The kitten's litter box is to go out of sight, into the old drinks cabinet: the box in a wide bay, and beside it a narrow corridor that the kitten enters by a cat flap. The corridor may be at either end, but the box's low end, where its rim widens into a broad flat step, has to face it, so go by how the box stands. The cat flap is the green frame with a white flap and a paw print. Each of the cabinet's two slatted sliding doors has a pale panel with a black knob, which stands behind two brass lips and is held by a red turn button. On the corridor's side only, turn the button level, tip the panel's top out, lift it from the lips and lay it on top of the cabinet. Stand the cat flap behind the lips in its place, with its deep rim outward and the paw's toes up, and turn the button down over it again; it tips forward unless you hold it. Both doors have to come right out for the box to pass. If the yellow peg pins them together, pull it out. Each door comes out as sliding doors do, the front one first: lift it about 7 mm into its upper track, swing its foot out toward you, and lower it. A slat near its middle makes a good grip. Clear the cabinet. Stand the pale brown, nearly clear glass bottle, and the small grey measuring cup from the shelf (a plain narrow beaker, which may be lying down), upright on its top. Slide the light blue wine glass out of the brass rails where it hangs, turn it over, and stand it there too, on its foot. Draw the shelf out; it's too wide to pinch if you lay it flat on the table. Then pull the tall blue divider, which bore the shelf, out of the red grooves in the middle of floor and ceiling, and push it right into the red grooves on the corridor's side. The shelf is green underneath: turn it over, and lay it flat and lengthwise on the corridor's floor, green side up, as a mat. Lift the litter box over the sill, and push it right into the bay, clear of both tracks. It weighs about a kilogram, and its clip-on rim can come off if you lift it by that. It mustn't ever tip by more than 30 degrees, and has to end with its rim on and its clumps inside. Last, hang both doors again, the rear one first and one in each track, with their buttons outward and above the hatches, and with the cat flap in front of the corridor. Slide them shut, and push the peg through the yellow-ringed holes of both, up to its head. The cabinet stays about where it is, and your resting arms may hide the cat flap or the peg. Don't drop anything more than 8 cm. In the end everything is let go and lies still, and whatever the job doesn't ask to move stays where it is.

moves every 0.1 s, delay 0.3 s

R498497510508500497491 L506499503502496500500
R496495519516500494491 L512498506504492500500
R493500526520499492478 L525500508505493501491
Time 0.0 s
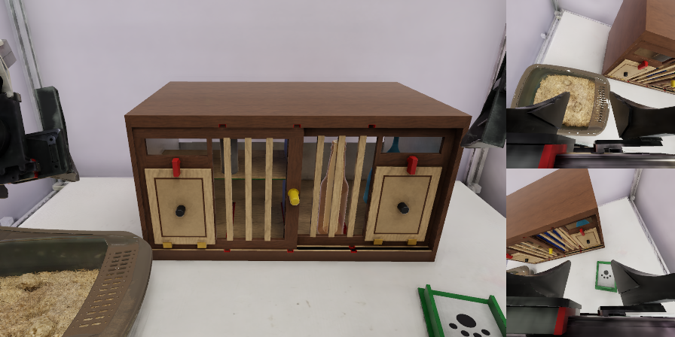C524 R581538349504533594597521488087 L434550349488546588597487521087

R491499528523499491484 L531500511506493500491
R492495528525499491489 L532499512508492500493
R491494526525499491483 L532497513508493499493
R491493524525499492484 L534496513509494498493
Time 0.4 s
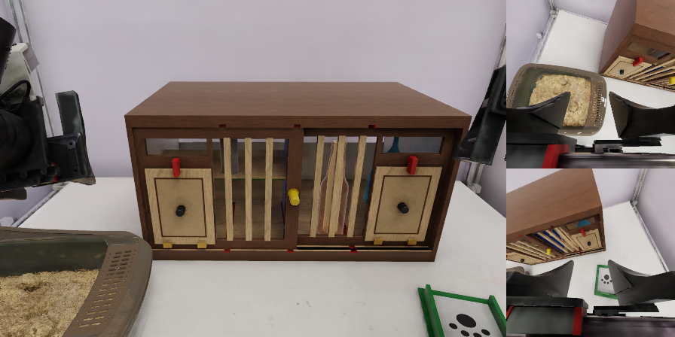C524 R579543353503527596598518492069 L441551349489546588598489518082

R490493523524499492488 L535495513508495497495
R493490518520500494500 L527491512509495496500
R494495519517500494488 L529489512508496496494
R494499520515499494488 L532484512509496496494
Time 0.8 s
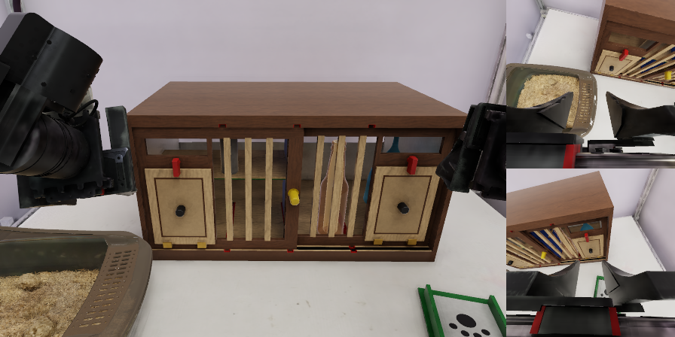C524 R575549360500512599600510499047 L454555351489546588599493516072

R492508522514499494491 L540485513509498496500
R493506517511499495500 L533485511509498496500
R495498515509499497500 L532485512509497496494
R497488514507499499500 L534483512509497496494
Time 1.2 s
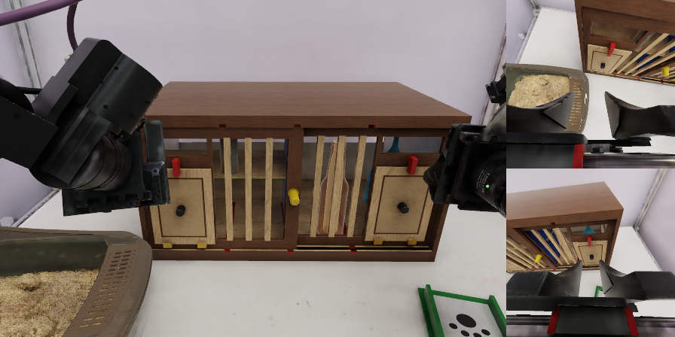C524 R573554365499502600600503501036 L464559353490545588599496514066

R498486516506499500500 L543484514508498496500
R498490513504500500500 L534486511507498496500
R499487510504500500500 L532487511507498496494
R499479506507500501500 L533486511508498496494
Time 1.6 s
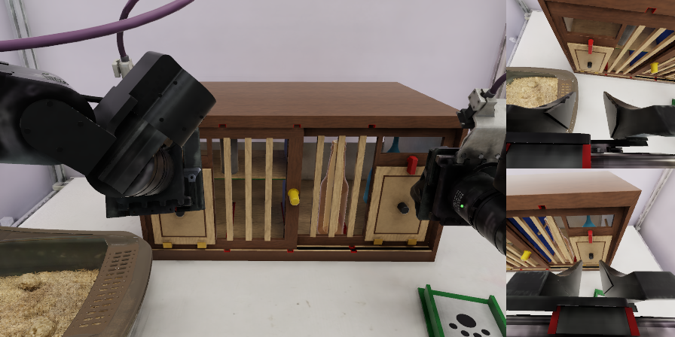C524 R571561370499503600600498501035 L475560354492544590599499510061

R499477505508500501500 L543486512508499497495
R499478505507500501500 L549489511508500498493
R500480505507500501500 L548490512507499498493
R500482504505500501500 L546489512507499498500
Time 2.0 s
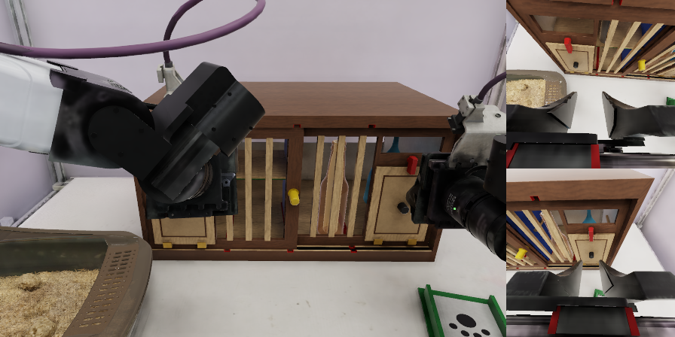C524 R571564372498506600600497502035 L486562356493543590600500507055

R500488502504500500500 L546488512507499497494
R500495501 L546488512508499497494
L545488511507499497500
L533487510507499497500
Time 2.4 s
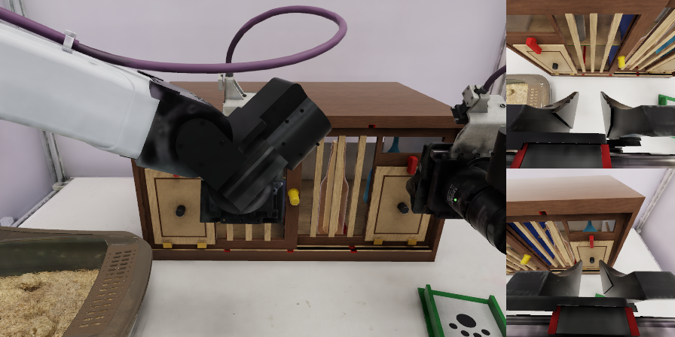C524 R571559373498501600600498502035 L501565357496542591600504502047

R500502499 L525489516506498497500
R500503499 L517491521506498497500
R500502499 L516491525506498497500
R500503499 L514492524506498498500
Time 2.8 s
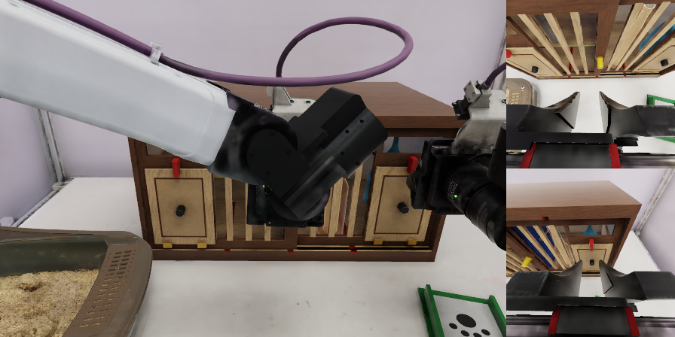C524 R571558373498499600600498502035 L514567359499540592600504499043

R500503499 L511491524505498498500
R500503499 L508487519505498497500
R500503499 L505487517504498497500
R500503499 L502488516504498497500
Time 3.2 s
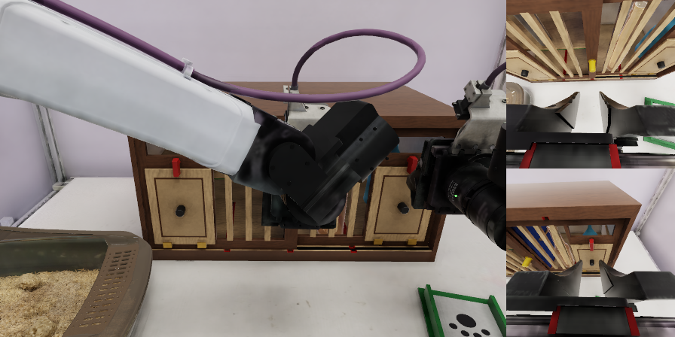C524 R571558373498499600600498502035 L519569363500538592600505499043

R500503499 L501490517503498497500
R500503500 L501492517503498497500
R501503500 L501494517502498497500
R501503500 L502494515502498497500
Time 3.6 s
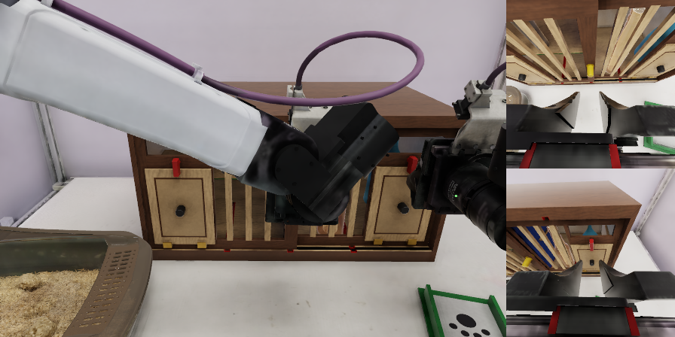C524 R571558373498499600600498502035 L520569366499537593600505499043

R500503499 L502493513502499497500
R500503499 L503491510502499497500
R500503499 L504490509502499497500
R500503500 L503490508502499497500
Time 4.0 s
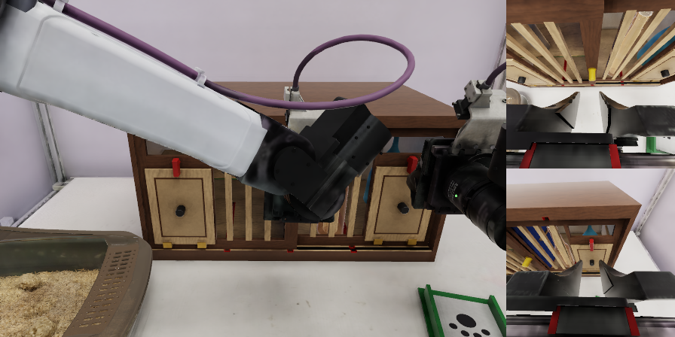C524 R571558373498499600600498502035 L519570368498537593600505500043

R500503500 L503490508502499497500
R500503500 L503491507502499497500
R500503499 L502493505
R500502500 L502497502
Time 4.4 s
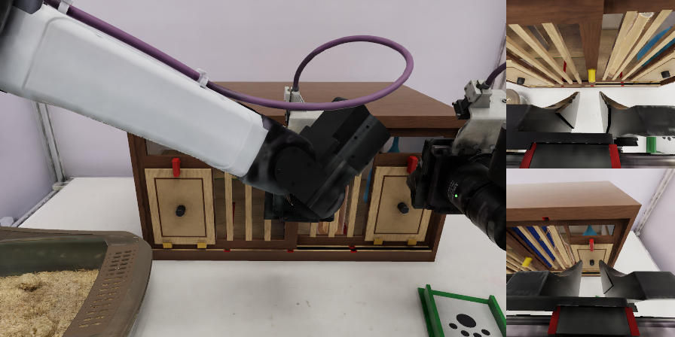C524 R571558373498499600600498502035 L519570369498536593600505500043

hold
hold
hold
hold
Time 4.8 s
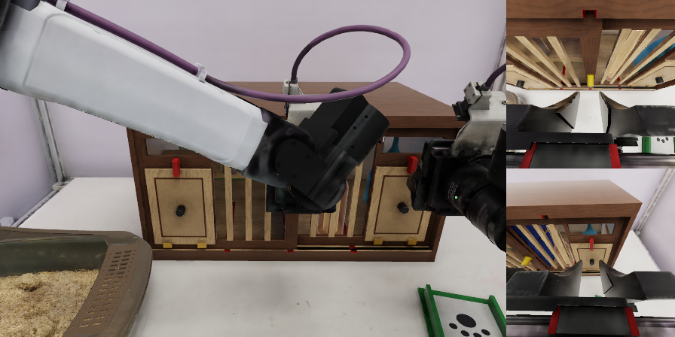C524 R571558373498499600600497502035 L520567371498535594600502501043

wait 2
R499497508501499501500 L501501507
R498494516 L503502514500502500500
R498493516503499501500 L504502514
R498484519505499502500 L503504515
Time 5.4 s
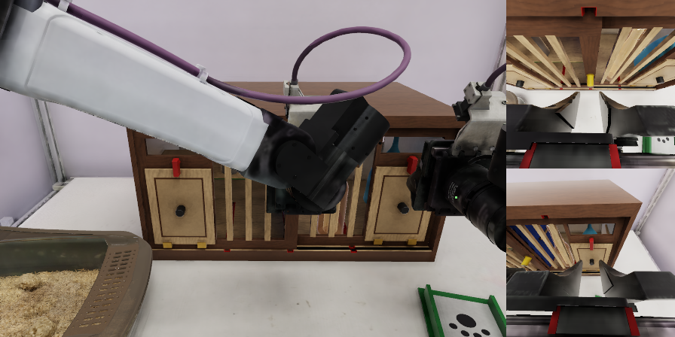C524 R571559373498500600600497502035 L520568371498535594600502501043

R498477518508499502500 L503504513
R499475520508500502500 L504504513
R499478518507500502500 L503504512
R499479513507500502500 L503502509
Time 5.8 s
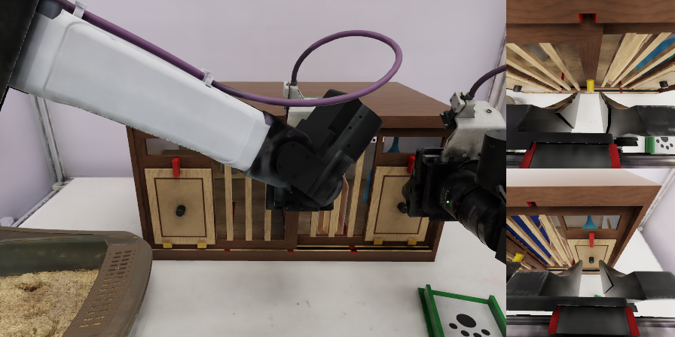C524 R571563376498505600600496502035 L520569375498535594600503501043

R499480512506500502500 L502501507
R500481512506500502500 L502501507501500499500
R500482514506500502500 L501501508
R500483515505500502500 L501503509
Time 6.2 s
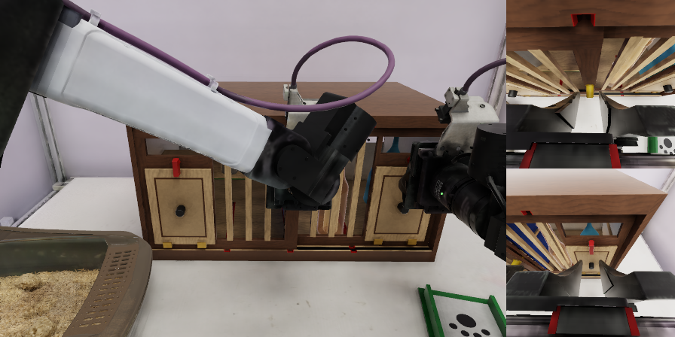C524 R571563380498504600600496502035 L520571378498535594600503501043

R500483512505500502500 L500502507
R499481510506500502500 L501500505
R499481507506500502500 L502499503
R499482506506500502500 L502499502
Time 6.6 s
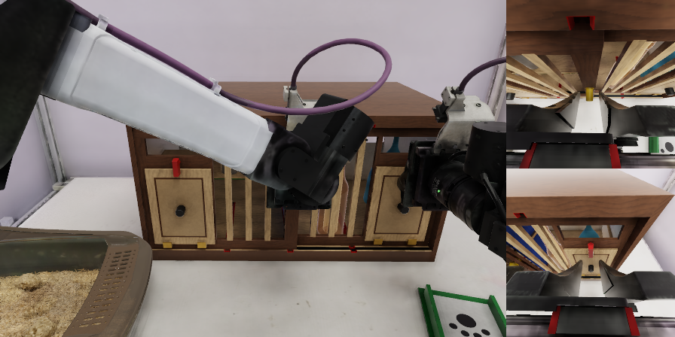C524 R571563382498505600600496502035 L520571380498535594600503501043

R499482506506500502500 L502500501
R499482506506500502500
R499484505505500501500
R500489503504500501500
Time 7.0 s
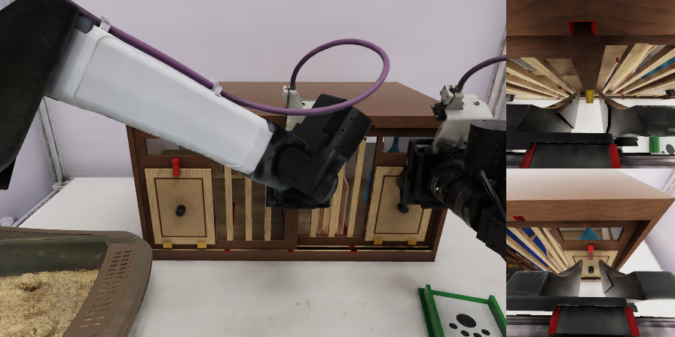C524 R571563383498504600600496502035 L520571381498534594600503501043

R501495501
hold
hold
R499503499
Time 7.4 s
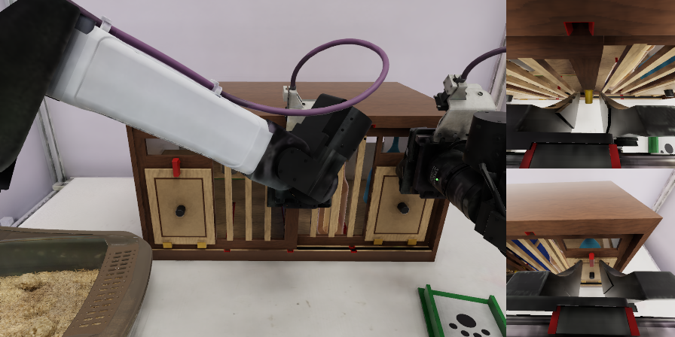C524 R571558385498499600600497502035 L521571381499534594600502501043

R499503499
R500503499
R500503499
R500503499
R500503499
R500503499
R500503499
R500503499499500500474 L500500500499500500460
R500503499499500500474 L500500500499500500460
R500502499499500500481 L500500500499500500471
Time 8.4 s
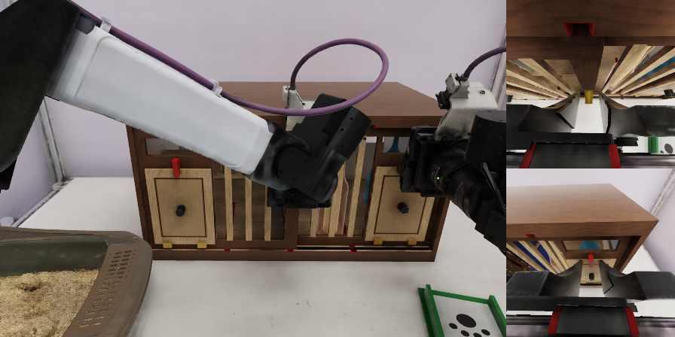C524 R571558385498498600600498502035 L521571381499535594600502501043

R500502499 L498500500500500500487
R500502499 L499500500500500500487
R500503499 L499500499500500500487
R501502499499500515500 L498500492500499500490
